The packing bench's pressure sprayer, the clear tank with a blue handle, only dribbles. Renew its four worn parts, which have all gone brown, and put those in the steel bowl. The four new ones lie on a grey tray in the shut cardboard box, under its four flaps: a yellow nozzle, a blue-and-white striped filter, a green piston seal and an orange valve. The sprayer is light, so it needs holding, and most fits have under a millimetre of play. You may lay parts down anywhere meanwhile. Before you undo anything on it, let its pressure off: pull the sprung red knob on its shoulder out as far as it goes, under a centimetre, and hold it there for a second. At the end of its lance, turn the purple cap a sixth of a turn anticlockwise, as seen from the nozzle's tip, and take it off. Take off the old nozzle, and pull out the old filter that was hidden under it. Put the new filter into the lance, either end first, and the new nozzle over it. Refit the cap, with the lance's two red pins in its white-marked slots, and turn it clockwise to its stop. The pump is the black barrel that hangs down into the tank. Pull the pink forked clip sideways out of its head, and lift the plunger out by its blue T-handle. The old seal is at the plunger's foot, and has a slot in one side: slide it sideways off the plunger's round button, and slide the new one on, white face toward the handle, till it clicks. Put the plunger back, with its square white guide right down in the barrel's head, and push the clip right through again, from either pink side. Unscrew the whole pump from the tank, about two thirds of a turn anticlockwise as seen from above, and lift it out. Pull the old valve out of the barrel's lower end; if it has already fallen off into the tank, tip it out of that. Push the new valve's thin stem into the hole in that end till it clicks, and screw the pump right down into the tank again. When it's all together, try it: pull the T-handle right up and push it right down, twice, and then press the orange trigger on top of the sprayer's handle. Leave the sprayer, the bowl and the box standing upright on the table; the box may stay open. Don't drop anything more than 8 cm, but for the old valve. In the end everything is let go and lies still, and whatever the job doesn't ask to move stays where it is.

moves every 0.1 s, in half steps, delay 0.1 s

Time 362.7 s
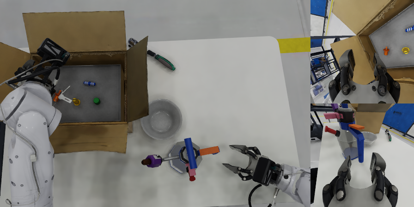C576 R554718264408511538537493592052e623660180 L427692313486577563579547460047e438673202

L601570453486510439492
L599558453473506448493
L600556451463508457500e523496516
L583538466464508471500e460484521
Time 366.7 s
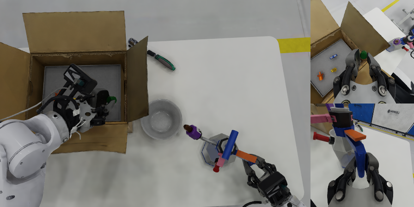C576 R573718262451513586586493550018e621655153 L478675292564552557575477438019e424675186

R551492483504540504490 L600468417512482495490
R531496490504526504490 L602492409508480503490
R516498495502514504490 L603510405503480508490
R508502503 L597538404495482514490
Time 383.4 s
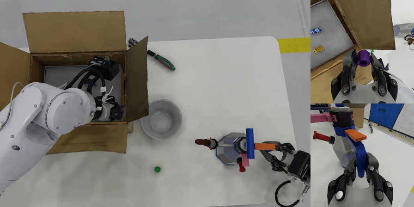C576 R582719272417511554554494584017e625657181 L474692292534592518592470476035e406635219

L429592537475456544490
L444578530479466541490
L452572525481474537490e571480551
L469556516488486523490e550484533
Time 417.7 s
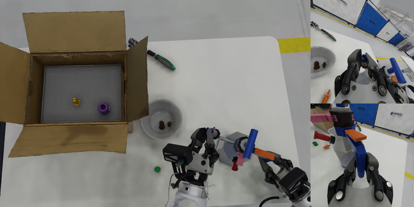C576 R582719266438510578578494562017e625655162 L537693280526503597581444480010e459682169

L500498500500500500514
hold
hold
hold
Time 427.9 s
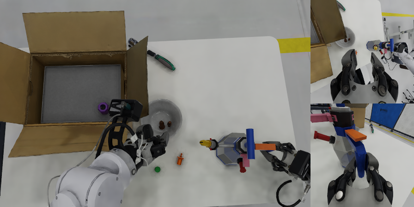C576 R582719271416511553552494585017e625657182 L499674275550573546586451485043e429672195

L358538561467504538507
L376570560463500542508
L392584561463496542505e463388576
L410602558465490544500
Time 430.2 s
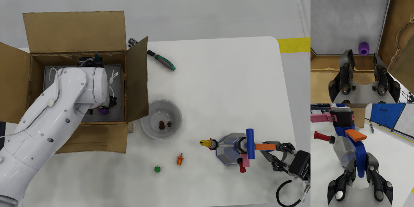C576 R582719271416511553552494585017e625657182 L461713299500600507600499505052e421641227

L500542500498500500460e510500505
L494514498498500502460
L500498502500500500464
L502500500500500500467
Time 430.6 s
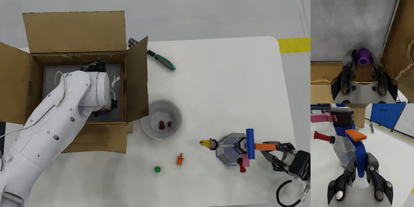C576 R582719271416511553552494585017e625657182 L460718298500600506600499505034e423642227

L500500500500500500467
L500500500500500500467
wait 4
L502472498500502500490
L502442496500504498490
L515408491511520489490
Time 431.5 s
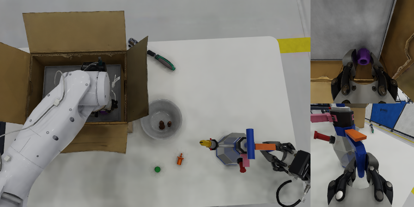C576 R582719271416511553552494585017e625657182 L461711297502600507600498501034e418639226

L527392482517536479490
L547388461526550476490e416458462
L560388450530556476490e419458456
L571406431531562480490
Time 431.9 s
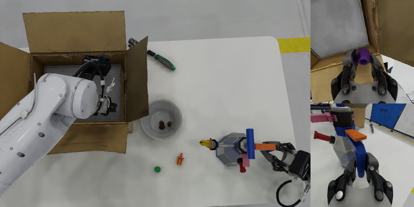C576 R582719271416511553552494585017e625657182 L469691291520596518595485471034e407634221

L583418423531562482490
L596436418529562484490
L602450419529564484490
L611474425527566486490
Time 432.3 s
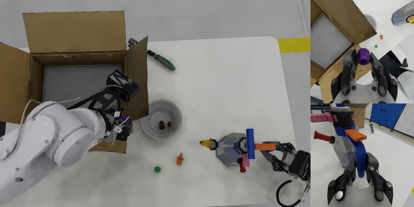C576 R582719271416511553552494585017e625657182 L488678277542587524570486430034e401632216

L615490434525564486490
L622514450521564483490
L623530466519564483490
L617550496513560483490
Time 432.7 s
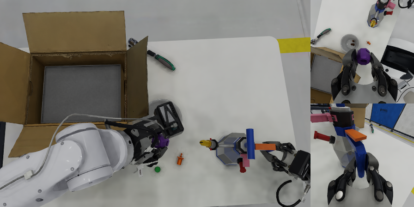C576 R582719271416511553552494585017e625657182 L515679267564576512523497403034e408637220

L609560515509556481490
L577560521503534488490
L553554516498518494490
L528530508500508496490e532522506
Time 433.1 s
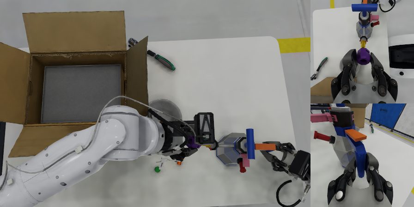C576 R582719271416511553552494585017e625657182 L530688270571570499500499400034e418642225

L508512501e512514497
hold
hold
hold
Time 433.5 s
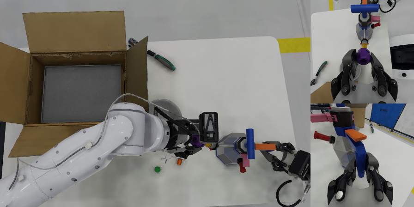C576 R582719271416511553552494585017e625657182 L531689270571570499499499400035e422644225

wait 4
L510516499
L522532496
L530538494
L530538496
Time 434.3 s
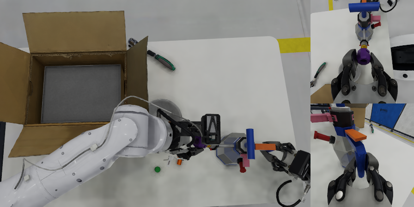C576 R582719271416511553552494585017e625657182 L535694269571570499498500400035e424646225

L528532500
L524530500
L524526500
L524528500
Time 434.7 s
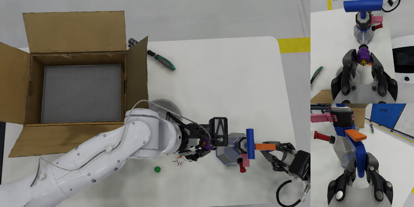C576 R582719271416511553552494585017e625657182 L540699269571570499499500400035e429648226

L514518499
L504508500
L500504500512516499490
L500504500528532500490
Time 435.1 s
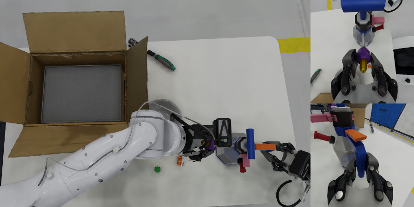C576 R582719271416511553552494585017e625657182 L541701269572569498494503400035e431649226

L500504500538542501490
L500502500544548499490
L500502500544550499490
L502502498544550499490
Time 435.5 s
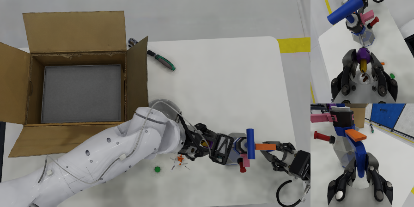C576 R582719271416511553552494585017e625657182 L541701269572570495462533413035e431645229

L502502500546550501490e502448528
L500502500546550499490e504440530
L500502498542544501490
L500502498534538500490
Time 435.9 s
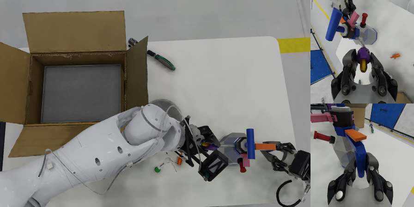C576 R582719272416511553552494585017e625657182 L541701269570571493436558449035e431637233

L502502498518520501490
L502502498506506500490
hold
hold
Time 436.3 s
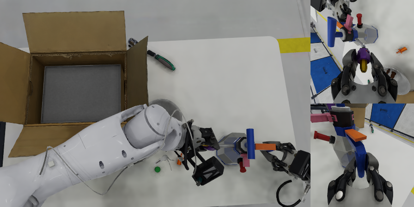C576 R582719271416511553552494585017e625657182 L541701269569572493433560456035e432634234

hold
L502502500500500500517
L502502500500500500517
L502502498500502500514
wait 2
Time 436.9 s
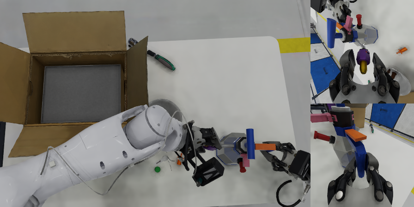C576 R582719271416511553552494585017e625657182 L542701269569572492433560456049e432634234

hold
hold
L474472504
L449446507
L447438506498492498500
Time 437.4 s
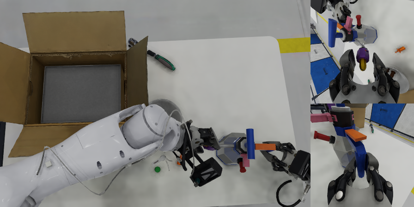C576 R582719271416511553552494585017e625657182 L537697270569572493433560456049e428633233

L462446495494486496500
L488460475480464493500
L506468464469444490500
L517478451463444487500e470544466
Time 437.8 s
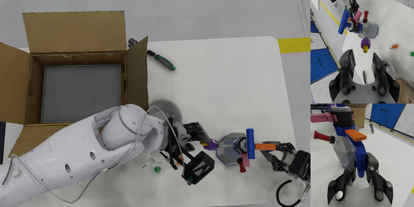C576 R582719271416511553552494585017e626656181 L533688266573568504455553428049e418635228

L519478459465448488500e480534473
R498482498499502490490e529466486 L512488465462450491500
R496464498499504480490e548438469 L513492463459450489500
R493452489498502468490 L510496469459450491494
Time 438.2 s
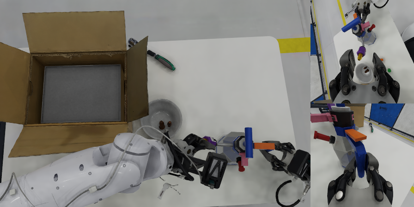C576 R582717271418518554553491584017e629651179 L536686261575565513486535407049e415642223

R491446489498504464490 L510498471456450493494
R487448489499502462490 L508500472454452495493
R483454489498502464490 L510502471454454495500
R481462491498502464490 L508506476454454495495e521544481
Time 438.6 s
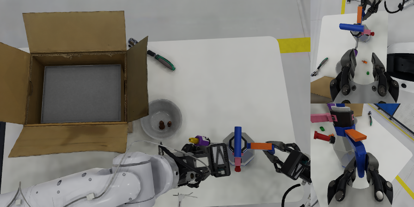C576 R581709270431543558553476582017e640628179 L537687256570569519527499404041e418649219

R479466491497502462490 L508508476452454495500e525546480
R476474492495502462490 L505510478452454495495
R471482488495498462490e504472496 L505510480452454497500
R477498484494494474490e501534452 L505512480452454497495
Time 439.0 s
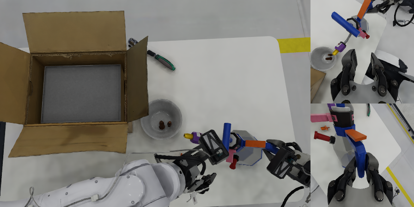C576 R578706269443559557549468581017e643611185 L537689252566573518554471421037e422656217

R484494505501500484490e505564432 L507512482452454495500
R481490519505500490490e503554456 L507516484452454495500
R481496517504500496490e501534486 L507514484452452495500
R485496515e501526492 L509514485453454491500
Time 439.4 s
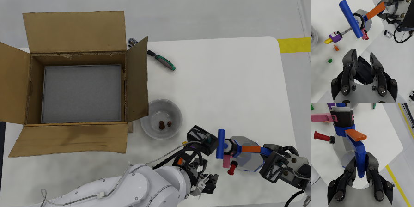C576 R577706268447563557547465581017e643610186 L539692248563577514575445463034e429664211

R493498508 L511516485455456489500e540554449
R498498504 L517524493470468492500e541546455
L524526496482482495500
L530534504492492497500
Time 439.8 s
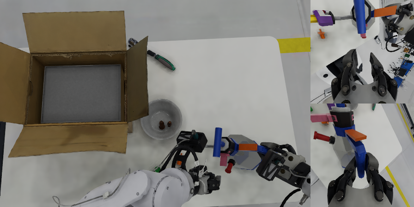C576 R577707269447563557547465581017e643611185 L542696247564576512577437488034e435670206

L534542506
L520530503
L506512498
hold
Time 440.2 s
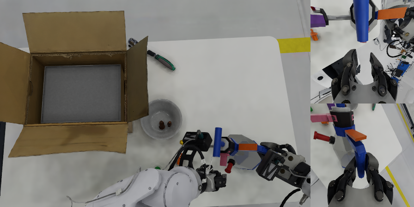C576 R576707269447563557547465581017e643611185 L546701248564576511577437490034e440672204

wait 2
L507506520498500498500
L515510541496500498500
L519516549496500498494
L521520544498500498494
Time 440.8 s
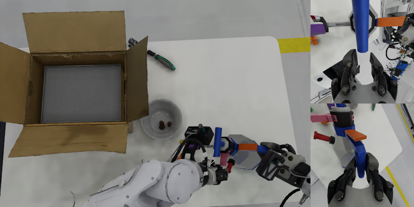C576 R576707269447563557547465581017e643612185 L549702254566575510575435491032e442672206

L510516525498498500468
L503506508498498500471e512504497
L500498502500500500484e506504494
L500498500500500500486
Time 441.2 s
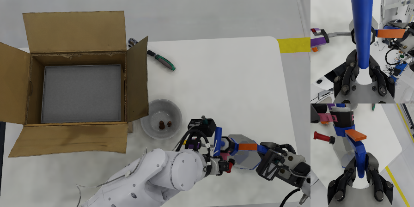C576 R577707269447563557547465581017e643612185 L550704257565575510576435492015e446671207

L500500500500500500486
L500500500500500500486
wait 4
L497498482
L495498462
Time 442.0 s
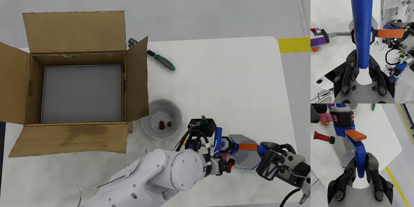C576 R576706269447563557547465581017e643612185 L550704256565575510576435492015e445672206

L493498449
L494498447
L493498449e491518461
L493498449e493520459
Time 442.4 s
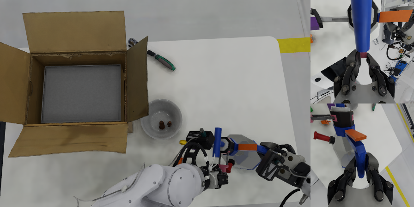C576 R576707269447563557547465581017e643612185 L548704245565575510576435491015e443675201

L498498468
L499498488
hold
hold
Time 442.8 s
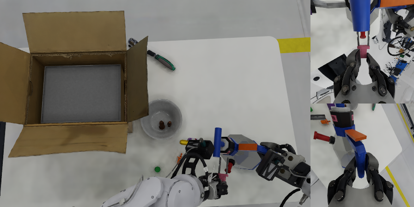C576 R576707269447563557547465581017e643612185 L548703242566575510575435491015e441676198

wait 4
L470514496504506506490
L438526494505510512490
L404540496509516521490
L388544494512520527490
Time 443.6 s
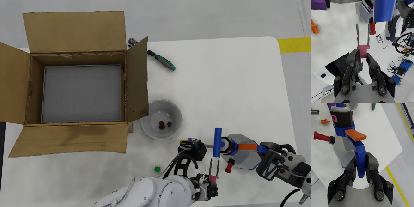C576 R576707269447563557547465581017e643612185 L537709241560580507580442484015e433674197

L380550492514522531490e424476495
L383550488514524531490e429474489
L385550484512524529490
L383552486514524531490
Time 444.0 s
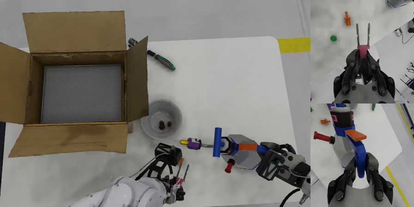C576 R576707269447563557547465581017e643612185 L509721238540591508587465464015e416668196

L383550488514524531490
L383550486512524529490
L381550486514522527490
L381550486514522527490
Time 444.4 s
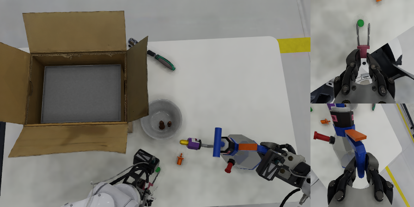C576 R576707269447563557547465581017e643612185 L488730237524596512585485449015e405661193

L401546485510518523490
L421542487509514517490
L459542491503508508490
L482546495
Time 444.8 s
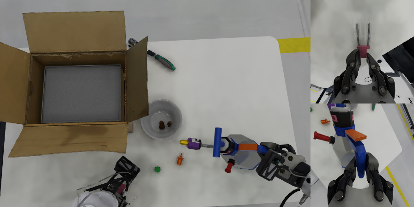C576 R576707269447563557547465581017e643612185 L471739234513598516580499440015e398656188

L498528500500500500518
L498510500500500500518
L502500500500500500515
hold
